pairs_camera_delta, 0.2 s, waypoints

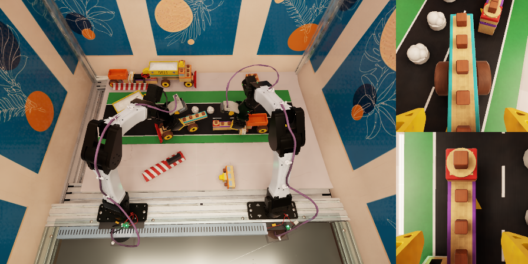R 161 -57 1041, -45 46 76, -2 -86 51, 66. L -83 -63 1009, 66 16 73, 33 81 -48, 65. Camera 943, 0 -50 -87

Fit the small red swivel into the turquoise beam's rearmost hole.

R: position x=-7 y=+9 z=+14 rotation rx=+0.0 ry=-0.2 rz=+0.3 grip=-1 | L: position x=+15 y=+3 z=+18 rotation rx=+0.2 ry=-0.3 rz=-0.5 grip=+1
